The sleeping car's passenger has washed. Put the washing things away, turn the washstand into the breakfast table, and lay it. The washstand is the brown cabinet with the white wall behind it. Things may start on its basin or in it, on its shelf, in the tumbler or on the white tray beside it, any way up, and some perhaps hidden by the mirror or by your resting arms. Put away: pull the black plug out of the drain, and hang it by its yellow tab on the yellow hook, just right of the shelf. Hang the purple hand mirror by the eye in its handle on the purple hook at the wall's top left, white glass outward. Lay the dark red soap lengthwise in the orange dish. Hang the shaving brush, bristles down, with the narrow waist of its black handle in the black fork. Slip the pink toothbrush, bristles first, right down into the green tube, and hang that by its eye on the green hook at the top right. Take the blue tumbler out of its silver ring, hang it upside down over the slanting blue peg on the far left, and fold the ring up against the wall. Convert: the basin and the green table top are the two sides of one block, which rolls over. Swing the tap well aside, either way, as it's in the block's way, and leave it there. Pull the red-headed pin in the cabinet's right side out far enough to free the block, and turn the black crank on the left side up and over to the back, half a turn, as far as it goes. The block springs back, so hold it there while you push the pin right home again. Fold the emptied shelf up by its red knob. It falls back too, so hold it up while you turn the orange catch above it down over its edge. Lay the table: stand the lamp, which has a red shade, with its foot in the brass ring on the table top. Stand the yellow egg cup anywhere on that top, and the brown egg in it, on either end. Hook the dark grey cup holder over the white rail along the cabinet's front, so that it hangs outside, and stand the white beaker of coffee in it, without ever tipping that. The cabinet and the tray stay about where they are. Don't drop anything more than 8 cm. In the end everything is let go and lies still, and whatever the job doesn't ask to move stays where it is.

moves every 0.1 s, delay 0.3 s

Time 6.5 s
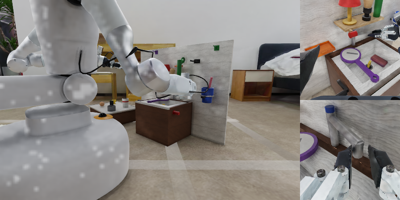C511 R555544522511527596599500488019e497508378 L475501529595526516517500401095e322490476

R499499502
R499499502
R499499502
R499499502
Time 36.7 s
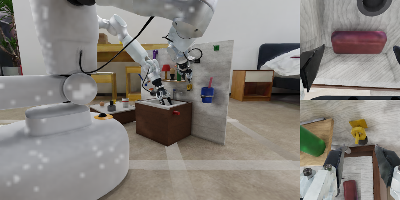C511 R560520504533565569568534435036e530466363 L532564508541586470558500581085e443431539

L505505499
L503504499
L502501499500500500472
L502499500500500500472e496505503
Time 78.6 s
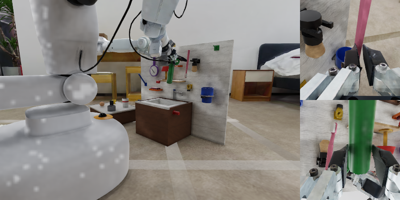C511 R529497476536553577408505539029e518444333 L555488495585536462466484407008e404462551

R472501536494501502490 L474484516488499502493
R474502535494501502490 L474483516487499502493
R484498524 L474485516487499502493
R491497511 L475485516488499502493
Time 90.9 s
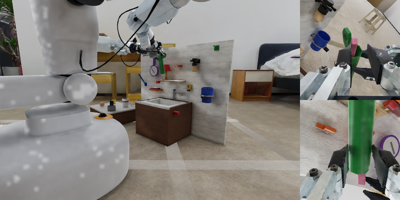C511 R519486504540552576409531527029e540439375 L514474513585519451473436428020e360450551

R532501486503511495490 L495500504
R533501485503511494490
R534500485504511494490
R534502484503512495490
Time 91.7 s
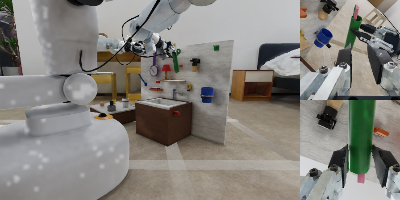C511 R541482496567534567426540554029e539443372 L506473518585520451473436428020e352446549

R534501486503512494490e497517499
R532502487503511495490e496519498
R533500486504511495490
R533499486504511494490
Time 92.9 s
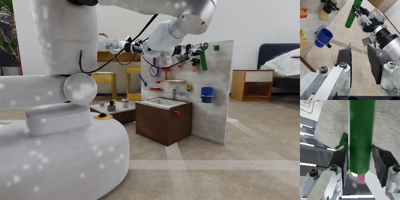C511 R576479482593505535466540585029e534463372 L506473518585520451474436428020e352446549

R510501495501503499490
R509501495501503499490
R508500496501503499490e492517499
R508501496500503499490e490520499
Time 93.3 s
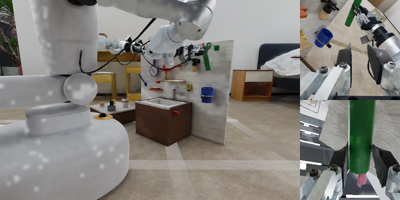C511 R579478481595502532470540587029e533467372 L506473518585520451474436428020e352446549

R507503495500503499490
R505502496
R503502498
R502501499
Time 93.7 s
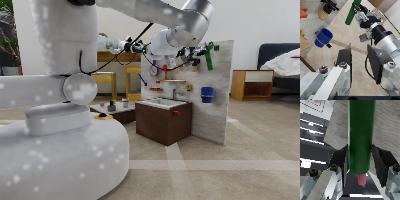C511 R582478480596500528474539588029e531471372 L506473518585520451474436428020e352446549

hold
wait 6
R502500501
R504501503
R505502505
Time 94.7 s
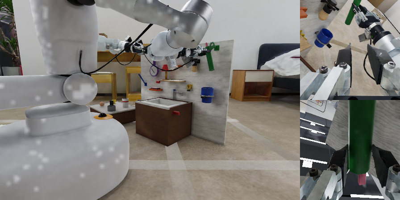C511 R583478479596499528475540588029e530472372 L506473518585520451474436428020e352446549

R504500505e492516501
R504500505e490519501
R505505503
R506503504
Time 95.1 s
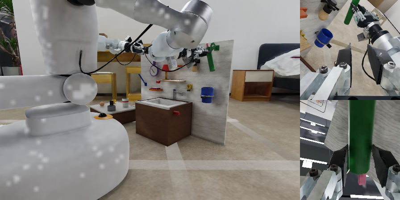C511 R584478481596498528475540588029e530473373 L506473518585520451474436428020e352446549

R504501504e493512502
R504500505e491515503
R504504504
R505503505
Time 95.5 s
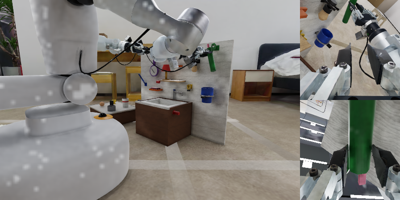C511 R586479482596499528475540588029e527477373 L506473518585520451474436428020e352446549

R504502504
R504501504e492513503
R505500505e490515504
R505505505
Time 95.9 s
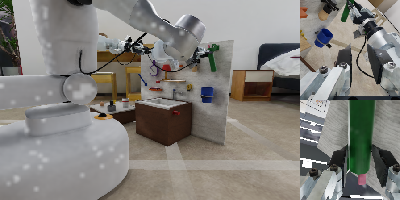C511 R588480484596500527475540588029e525481375 L506473518585520451474436428020e352446549

R504502504
R502501502
Re497504501
Re497504501
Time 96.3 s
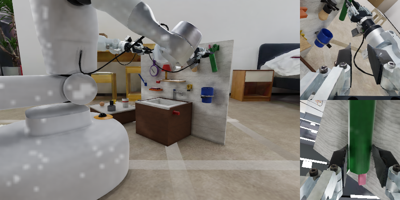C511 R589481486596500527475540588029e523485376 L506473518585520451474436428020e352446549

hold
hold
hold
hold
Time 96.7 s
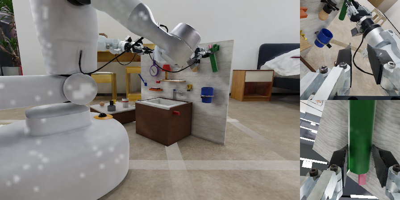C511 R590480486596499527475539588029e522486376 L506473518585520451474436428020e352446549

hold
R500501500
hold
R500501500500500500514
R499501500501500500514e496505500
R499501500501500500512e496505500
R500503500500500501505
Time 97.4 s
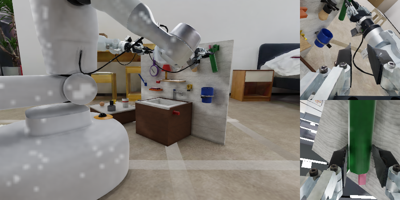C511 R590481486596499528475540588030e522486376 L506473518585520451474436428020e352446549

hold
hold
hold
hold
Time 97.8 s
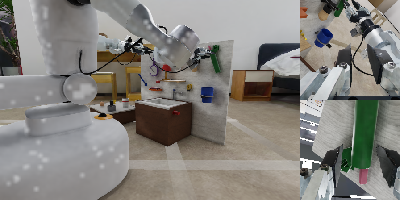C511 R590481486596500528475539589041e522487376 L506473518585520451474436428020e352446549

R486500496
R472500492
R464503492500499501500
R465506492501499502500e480520493
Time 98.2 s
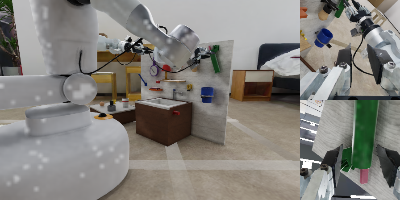C511 R589481485596499527475539589041e521487376 L506473518585520451474436428020e352446549

R477519494502498508509e477522490
R488532495504497514509
R496534494504498514515
R499533494504498513511
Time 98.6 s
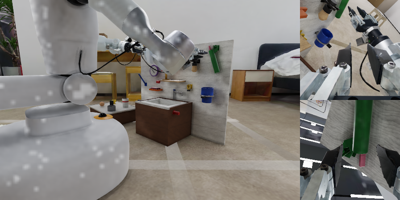C511 R577483482596502528474538589042e517492373 L506473518585520451474436428020e352446549

R501534494504497513515e487507486
R502533493504498513511e486507485
R501535492504499514515
R501534494504498514510
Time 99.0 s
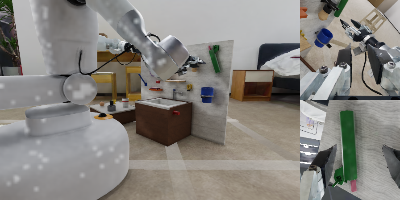C511 R575497481593519533463527589058e511495369 L506473518585520451474436428020e352446549

R503520494502499508507
R504517494501500506510
R501521497502499508509
R502522495502499508507
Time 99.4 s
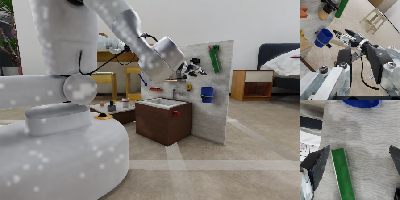C511 R575510479586535537456515589073e508497363 L506473518585520451474436428020e352446549

R502512495501500505500
R502510495501500504509
R501510497501499504508
R502511496501500504506
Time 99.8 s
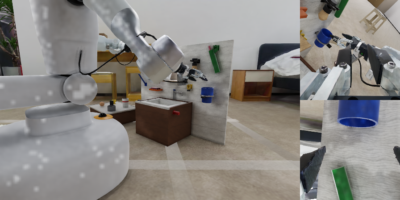C511 R576518478581543539453507588082e507496361 L506473518585520451474436428020e352446549

R502509497501500503500
R501508497501500503500
R501508497501500503500
R501508497501500503500
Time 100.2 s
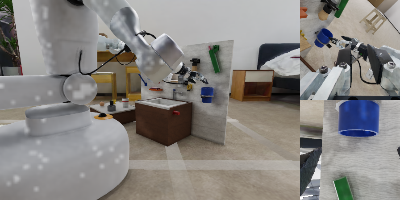C511 R576522478579546541452504588090e506496359 L506473518585520451474436428020e352446549

R501508497500500503500
R502504498
R502501498
hold
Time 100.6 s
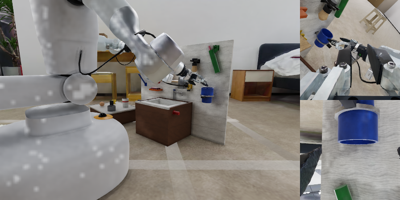C511 R576525478576549542451500587090e506496358 L506473518585520451474436428020e352446549

hold
hold
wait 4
R509506506
R516511510
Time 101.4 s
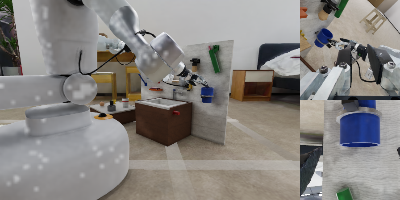C511 R576526477576550542452500588090e506496358 L506473518585520451474436428020e352446549

R515511509500500501500
R512509508
R511507508
R509507507
R506505506
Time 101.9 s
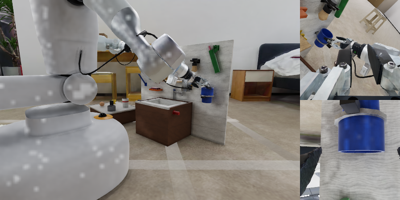C511 R581529480575550542451500587090e507496361 L506473518585520451474436428020e352446549

R505504505
R504504505
R505504505
R505504505
